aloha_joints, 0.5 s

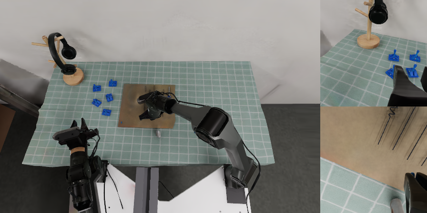R joints 55 123 -87 2 50 27, 253 59 58, 2 8 -100, 43 -90 -6, 4. L joints 17 1 -1 1 21 0, 169 355 206, 90 31 -31, 32 -95 -2, 26. Camera -39 16 910, 38 1 -92, 3 -100 0
[0.304, 0.015, -0.015, 0.011, 0.360, -0.007, 0.26, 0.955, 2.148, -1.516, 0.041, 0.879, 0.474, 0.04]

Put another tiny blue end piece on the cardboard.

[0.304, 0.015, -0.015, 0.011, 0.360, -0.007, 0.26, 1.084, 2.362, -1.907, 0.016, 1.045, 0.919, 0.00]
